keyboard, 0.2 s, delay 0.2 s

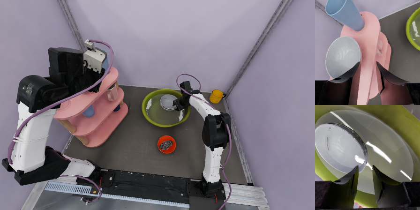R 148 725 553, -7 90 43, 45 41 -79, 28. L -255 363 417, 4 43 90, 89 39 -22, 29. Camera 827, 2 79 62, 100 -2 0

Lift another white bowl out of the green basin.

R> f2 w1 L> d4 s5 e1
